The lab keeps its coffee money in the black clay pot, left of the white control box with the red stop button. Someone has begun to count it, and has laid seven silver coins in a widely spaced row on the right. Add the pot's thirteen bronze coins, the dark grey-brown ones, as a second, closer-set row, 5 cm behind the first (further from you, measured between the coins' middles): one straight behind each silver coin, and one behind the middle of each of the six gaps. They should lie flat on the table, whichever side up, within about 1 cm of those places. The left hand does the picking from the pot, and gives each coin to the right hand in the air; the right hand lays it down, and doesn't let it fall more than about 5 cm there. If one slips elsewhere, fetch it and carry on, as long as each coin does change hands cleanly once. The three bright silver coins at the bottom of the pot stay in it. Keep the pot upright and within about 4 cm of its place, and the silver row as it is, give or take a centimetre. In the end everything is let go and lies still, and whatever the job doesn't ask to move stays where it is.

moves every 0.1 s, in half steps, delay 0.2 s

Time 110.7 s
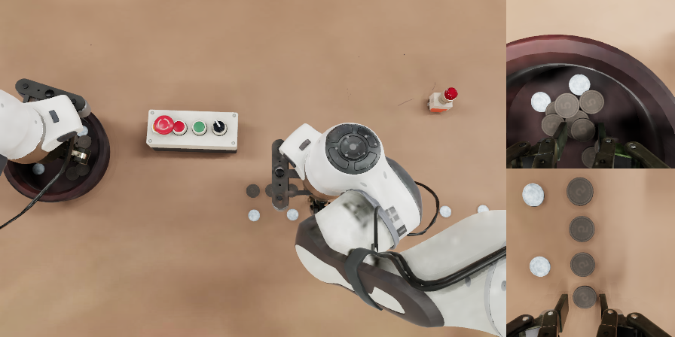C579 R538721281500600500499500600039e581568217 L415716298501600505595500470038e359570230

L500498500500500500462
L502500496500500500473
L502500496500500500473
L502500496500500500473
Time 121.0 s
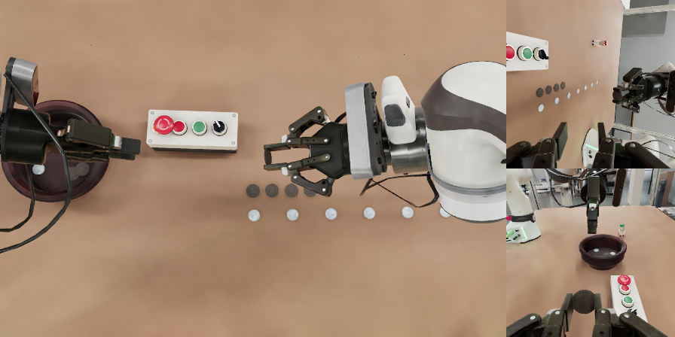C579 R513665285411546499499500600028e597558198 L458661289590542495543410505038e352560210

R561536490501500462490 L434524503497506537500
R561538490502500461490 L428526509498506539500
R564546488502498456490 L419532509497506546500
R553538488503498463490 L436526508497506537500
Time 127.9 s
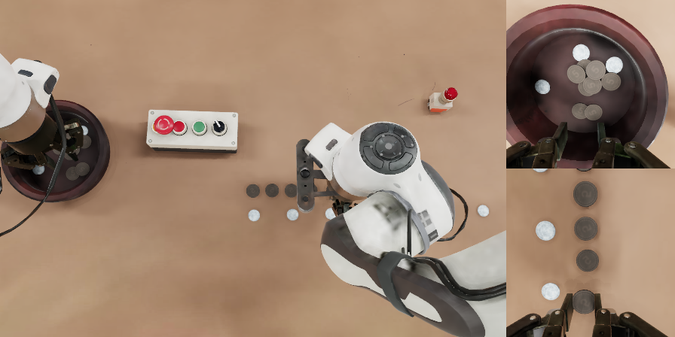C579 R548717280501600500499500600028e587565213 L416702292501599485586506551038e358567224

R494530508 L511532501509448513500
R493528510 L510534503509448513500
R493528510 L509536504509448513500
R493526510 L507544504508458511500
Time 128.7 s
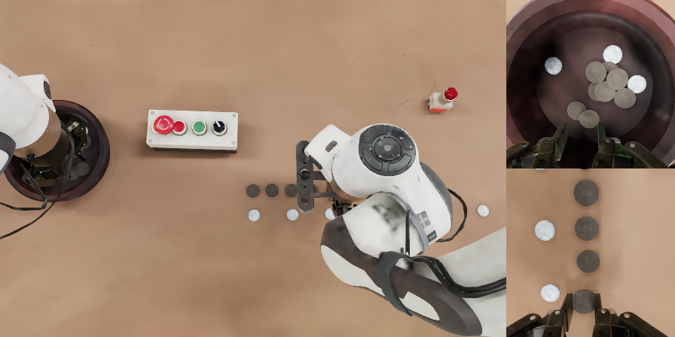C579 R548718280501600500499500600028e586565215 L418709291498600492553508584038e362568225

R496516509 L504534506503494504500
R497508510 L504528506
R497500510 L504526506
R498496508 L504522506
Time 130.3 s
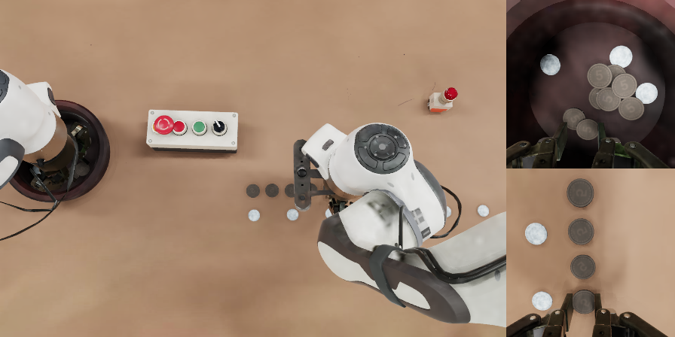C579 R547722281500600500499500600028e585567217 L417715290497600492550508587038e364570228

L504512504
L504506506
L504506506
L504506506
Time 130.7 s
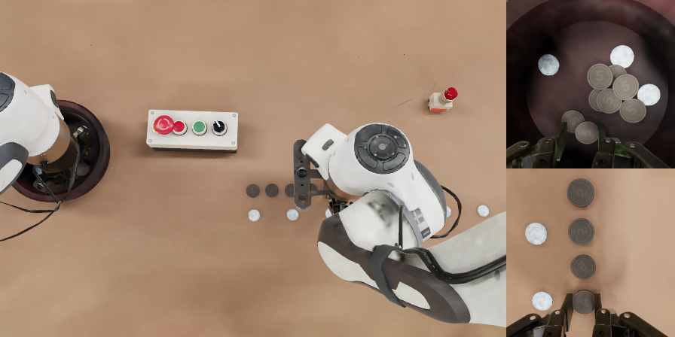C579 R547722281500600500499500600028e585567217 L418716290496600493549508587038e365571228

L504506506
L504506506
L504504506
L503504504
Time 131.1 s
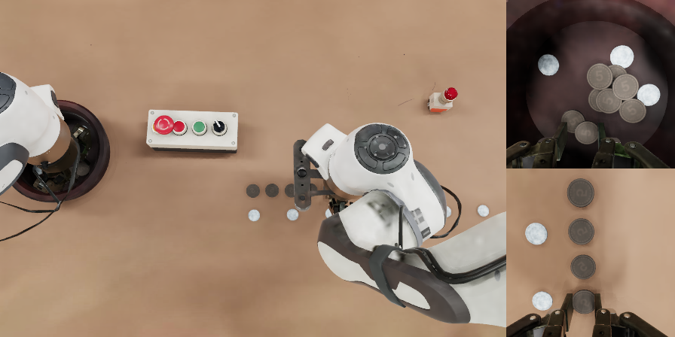C579 R547722281500600500499500600028e585567217 L418717290496600493549508587038e365571228

hold
hold
hold
hold
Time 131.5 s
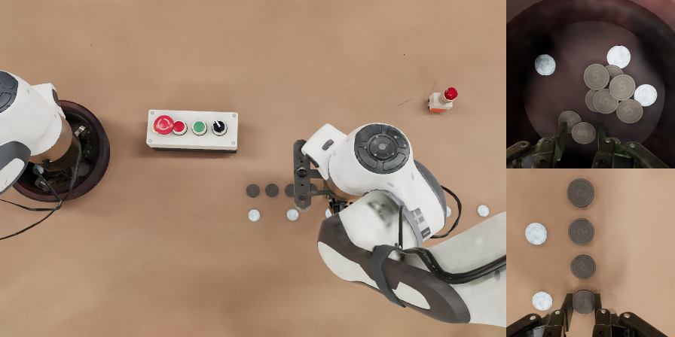C579 R547722281500600500499500600028e585567217 L418717291496600493549508587037e366571228

R501498498500500500514 L500502500499500502462
R501498498500500500510 L500504500499500502462
R501498498500500500510 L500504500499500502462
L498504495497500501473
L496504494497500501473
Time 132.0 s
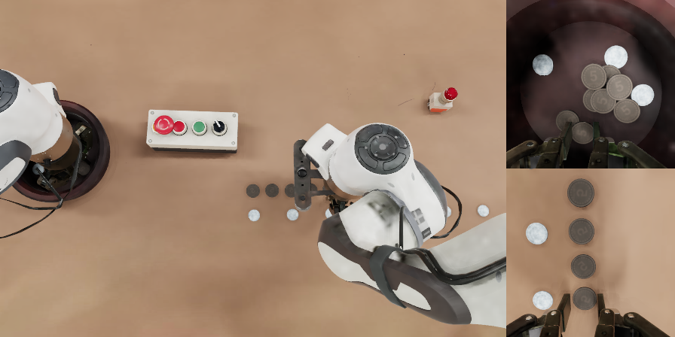C579 R547721281500600500499500600039e585567217 L418716292496600494549508587027e366571229

L496504494497500501473
L496504494
L496504494
L496504494
L496504494
L496504494
L496504494
L496504494
L496504494
L496504494
L496504494
L496504494
R499494502499500502512 L498500495
R499488502499500502512 L498494495
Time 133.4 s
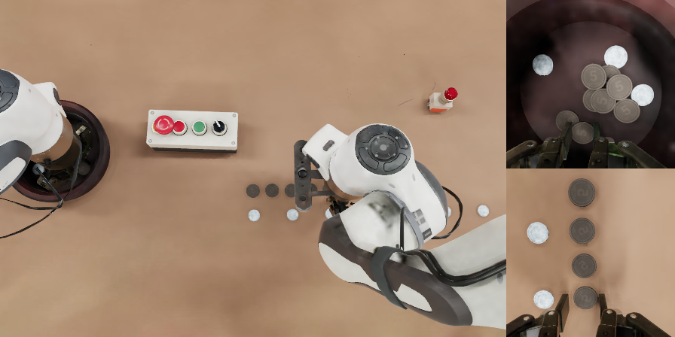C579 R548721281500600500499500600038e586566217 L418716292496600494549508587027e366571229

R499466502499500502511 L497470496497506501490
R499446502 L496446498498512499490
R499418502 L493424501498524499490
R497400501 L489404504499534497490
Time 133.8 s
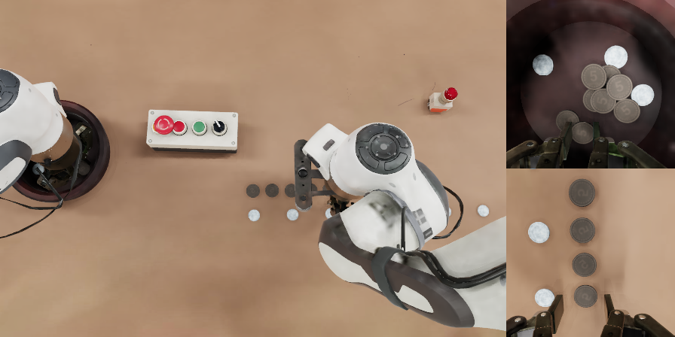C579 R548719281501600500499500600050e587565214 L418716292496600493550508587027e366571228

R492398498500500518500 L482390500502542496490
R487402498499498533500 L476384499502544496490
R489414499498498544500 L483382494508538484490
R496422500499496547500 L493384487513532471490
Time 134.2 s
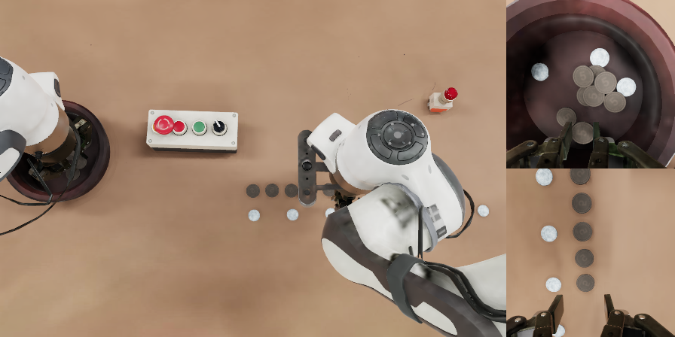C579 R547707281498600500500500600050e590561206 L419708294495600494561507579027e364569225

R493428501501498547500 L505390478515526461490
R487430504501498547500 L513396469517522453490
R481430506501498547500 L520404465520520452490
R477430511503498548500 L526408466522520453490
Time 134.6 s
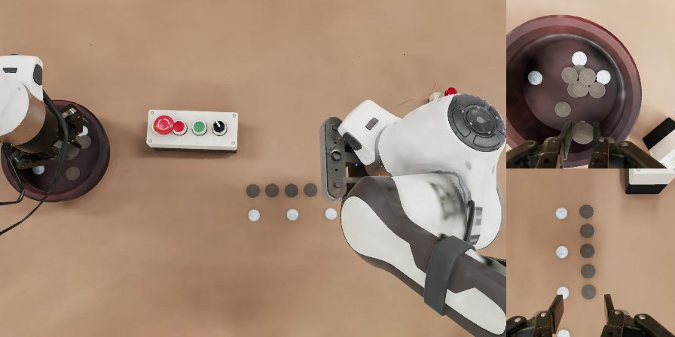C579 R544694281471596498499502600050e595558196 L422693297510599501573492568027e358563216

R471430512503498548500 L532414467523520454490
R468430515502498550500 L539418468523520454490
R463432520502498550500 L544422471523520454490
R459432524503498551500 L548426471525518454490
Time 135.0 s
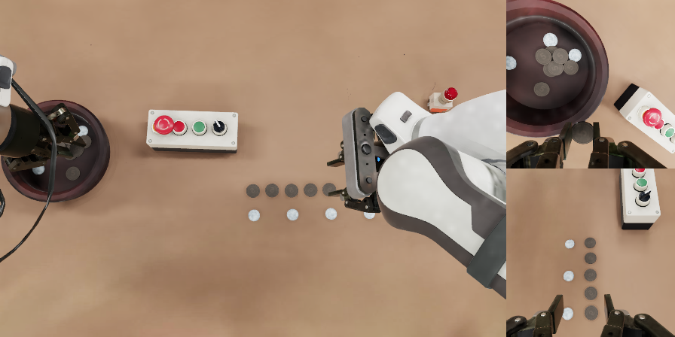C579 R540685280452588497498503600050e598557191 L428684295531595506575471560027e353559208

R453434530503500551500 L555428471526518453490
R450436533503500551500 L559432471528518454490
R446440536503500551500 L563434473527518455490
R445446537504502549500 L564436476527516455490
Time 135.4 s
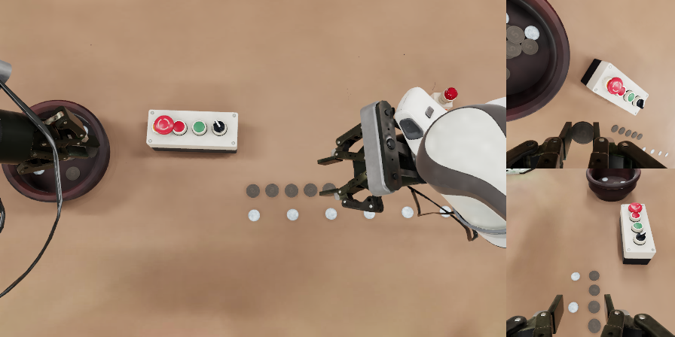C579 R533675280430571495496504600050e600557190 L440675292557581511569445548027e352558203

R442454540504502549500 L569436479527516455490
R440462544504502549500 L577434480526516453490
R436472546503502548500 L584436484525518450490
R435480550503502548500 L588440490525518450490
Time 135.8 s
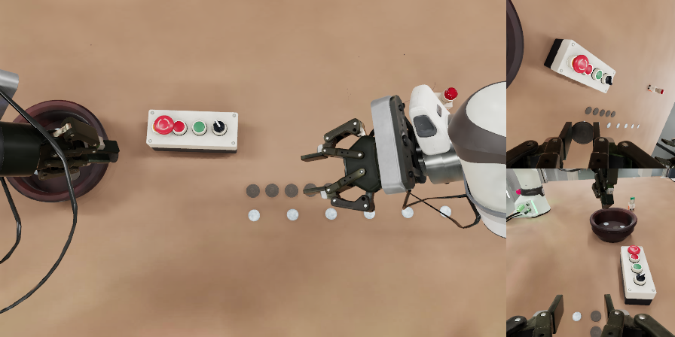C579 R523665279414551494495502600050e601557192 L450670289574566514558427536027e353558203

R432486551503504548500 L589448496525516450490
R429492552503504548500 L589454500525516450490
R426496550503504548500 L589458505525514450490
R421500550501504547500 L587458510526512448490
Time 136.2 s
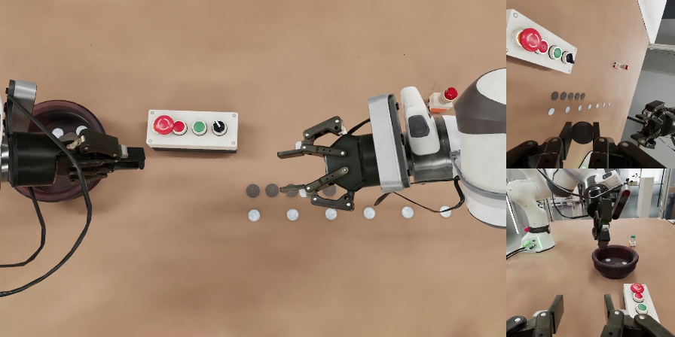C579 R513659279404528493493502600050e598558199 L464665285588545510542412523027e355559206

R414508546502504541500 L580460515525510450490
R411514543502504532500 L569462519525508454490
R419518542503504521500 L555464523522506462490
R431518539504506513500 L548462524520502465490
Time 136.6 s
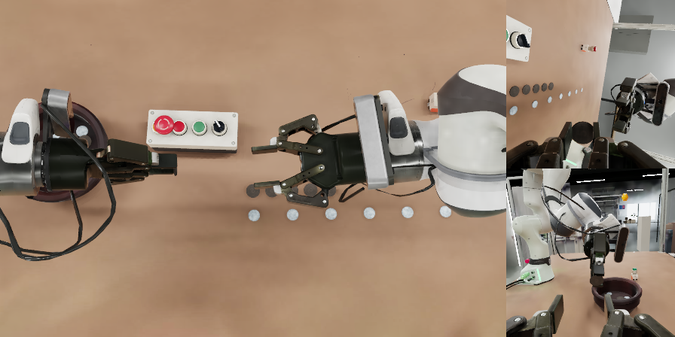C579 R502656280400506492492502600050e594561208 L477663283597524504523404512027e360563214

R445516537505506507500 L541460525519500467490
R457514537504508504500 L536460522518500469490
R467516535504508502500 L529460522516498472490
R470520537504508502500 L521462524514496476490
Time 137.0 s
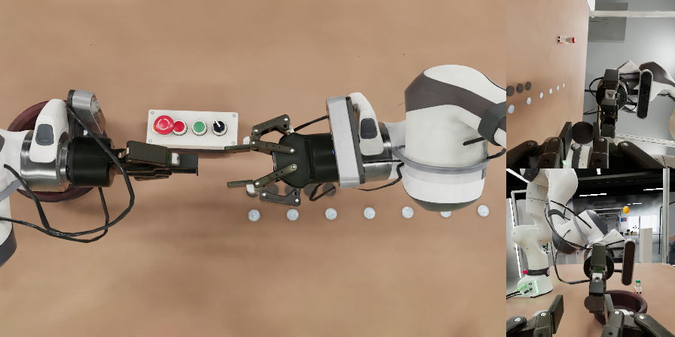C579 R494656280400501491491502600050e591564213 L484662283599512500512401507027e364566221

R472524538504508500500 L512462524512494481490
R470526537503508499500 L504462522510492485490
R468528538503508499500 L500460522509492487490
R466528537503508499500 L496460521508490488490
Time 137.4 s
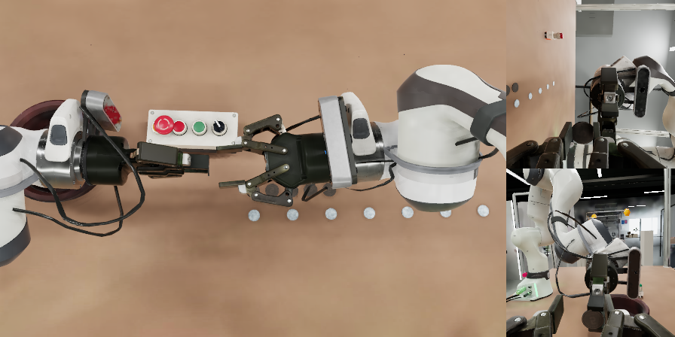C579 R491655280400500491491501600050e590564214 L488662283600505497505400503027e366569225

R472528538503510499500 L495460520508490488490
R478528538503510499500 L495460520508490488490
R483528538504510497500 L493466514506494492490
R485530535504508497500 L494470508504496493490
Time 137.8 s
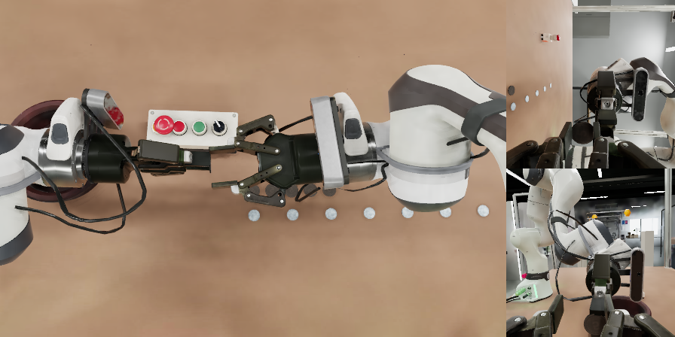C579 R489655280400499491491501600050e589564214 L488661285600503499503400502027e366570226

R487534529504506497500 L496474503503496495490
R487534527502506496500 L499478497
R486530524503506499500 L498490490
R487518521 L498500486
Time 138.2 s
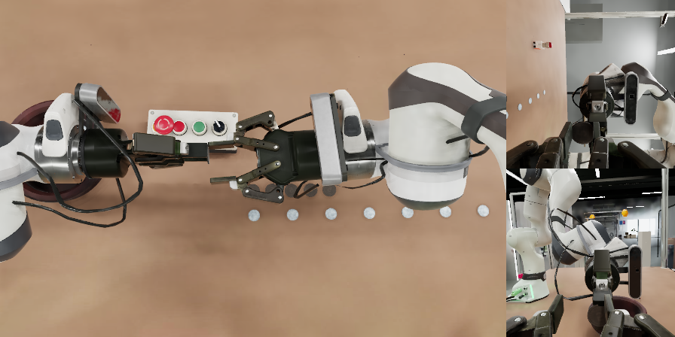C579 R489655282400500493493501600050e589565215 L487658287600499502499400500027e365570226

R490508515 L499506488
R495500511 L503506490
R503492508 L500510496
R509490504 L495512502
